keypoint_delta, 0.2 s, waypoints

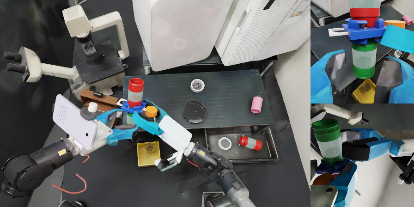R -46 596 235, -84 -13 53, -39 -53 -75, 63. L -92 624 213, 64 52 57, 75 -25 -61, 58. Camera 910, 0 92 40, 100 0 0

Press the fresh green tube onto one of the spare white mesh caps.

R500500500484478469516522531 L508507506504497498498498504
